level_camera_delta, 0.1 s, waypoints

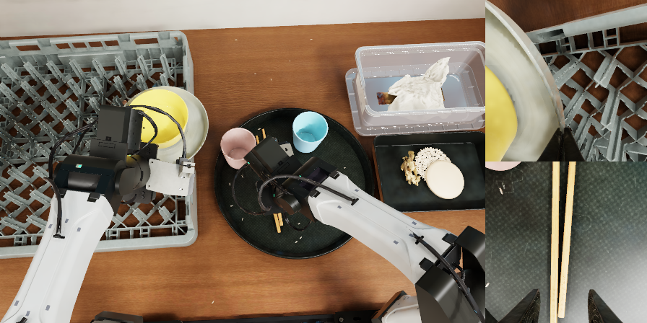R 73 806 245, -6 96 27, 98 0 22, 32. L -178 715 267, 6 91 40, -14 40 -90, 2. Camera 885, 0 93 37, 100 0 0

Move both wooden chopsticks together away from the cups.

R498513496505504500501 L500500500500500500498
